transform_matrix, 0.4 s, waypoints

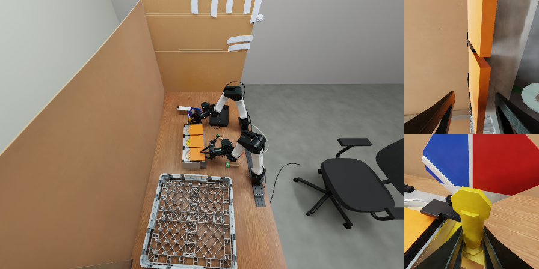R 484 -249 103, 89 36 -27, 37 -93 0, 23. L 375 73 118, 99 5 -14, -14 0 -99, 52. Camera 379 622 1060, 0 -61 -79, -100 0 0
right matrix: 0.252 0.373 0.893 0.484 0.099 -0.928 0.359 -0.249 0.963 -0.002 -0.271 0.103; gripper: 0.023
left matrix: 0.046 -0.145 0.988 0.375 -0.999 -0.001 0.047 0.073 -0.006 -0.989 -0.145 0.118; gripper: 0.052

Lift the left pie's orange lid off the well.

right matrix: 0.261 0.373 0.890 0.484 0.093 -0.928 0.361 -0.250 0.961 -0.011 -0.277 0.098; gripper: 0.000
left matrix: 0.046 -0.145 0.988 0.375 -0.999 0.004 0.047 0.073 -0.010 -0.989 -0.145 0.118; gripper: 0.013
